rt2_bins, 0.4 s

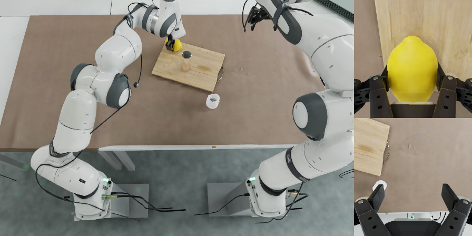R 540 -346 323, -3 -1 -100, -3 -100 1, 88. L 693 18 41, 9 -5 -100, -93 35 -10, 59. Camera -194 20 1148, 39 -1 -92, -2 -100 1

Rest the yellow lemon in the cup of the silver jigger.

0 128 128 128 128 128 128 0 124 126 180 128 128 128 201
